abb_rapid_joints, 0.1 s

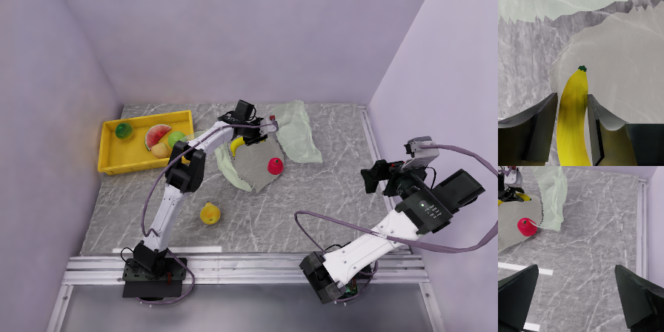R joints -62 47 74 -73 -65 -43, 187 -349 345, 94 16 -31, 17 -99 2, 84. L joints -30 147 126 -28 22 49, 530 -42 35, 34 -63 -70, -94 -16 -31, 33. Camera -177 8 952, 52 -1 -85, -1 -100 1
T_ROB_R: MoveAbsJ [-62.5,46.8,74.5,-73.3,-64.6,-43.1], vmax, fine, tool0;
T_ROB_R: g_MoveTo 84.0;
T_ROB_L: MoveAbsJ [-30.1,147.2,126.0,-28.0,22.2,49.3], vmax, fine, tool0;
T_ROB_L: g_MoveTo 33.4;

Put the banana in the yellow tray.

T_ROB_R: g_MoveTo 84.7;
T_ROB_L: MoveAbsJ [-30.1,147.1,125.4,-28.4,22.2,49.3], vmax, fine, tool0;
T_ROB_L: g_MoveTo 20.3;
